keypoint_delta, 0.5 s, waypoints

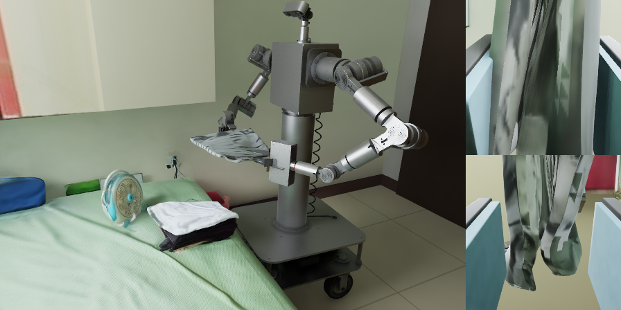R 0 452 1550, 21 -5 -98, 1 100 -5, 31. L 97 451 1225, -77 0 64, 3 -100 3, 27. Camera 923, 0 34 94, 100 0 0

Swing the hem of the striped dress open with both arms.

R508499494501504500500495500 L500500500499527499501473501
